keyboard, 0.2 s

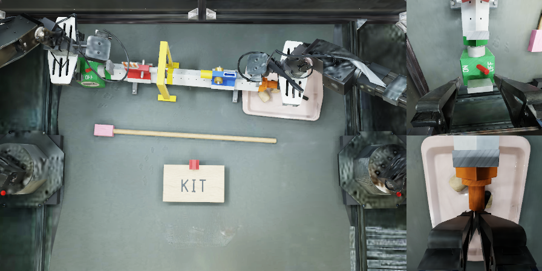R 215 832 220, -6 100 -2, 9 2 100, 0. L -301 799 263, 9 100 0, -5 0 -100, 56. Camera 897, 1 99 10, 100 -1 0

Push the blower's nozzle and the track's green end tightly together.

-
